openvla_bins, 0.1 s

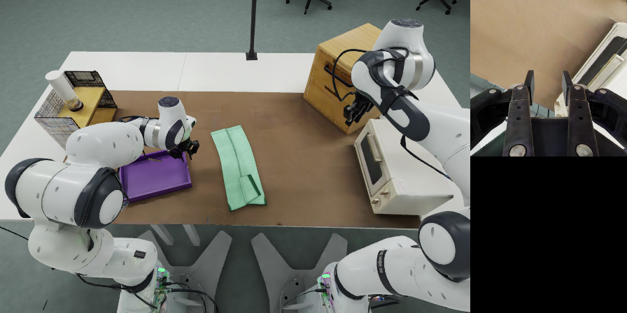R 415 -126 892, 1 56 83, 87 -41 27, 34. L -218 7 1130, 1 57 82, 95 -27 17, 33. Camera 1008, -1 -56 -83

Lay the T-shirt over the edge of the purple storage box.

128 128 128 128 128 128 96 133 124 131 128 134 137 96
